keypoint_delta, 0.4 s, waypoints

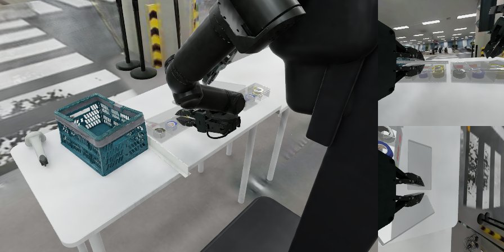R 94 651 1317, -35 88 33, 70 0 72, 23. L -41 629 962, -69 28 66, 16 96 -24, 12. Camera 709, 0 58 82, 100 0 0

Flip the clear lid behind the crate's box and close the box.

R500500500497500497503500503 L492503489499488505502511498
